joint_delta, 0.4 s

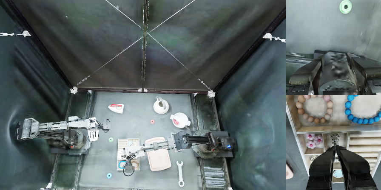R joints 9 48 -37 -1 78 -82, -88 79 28, 1 0 -100, -4 100 0, 0. L joints 12 -35 50 0 75 -2, 35 318 131, 0 0 -100, -98 -22 0, 40. Camera -221 12 1251, 44 -1 -90, 2 -100 2

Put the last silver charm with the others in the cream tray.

R500495493500511500509 L500500500500500500501
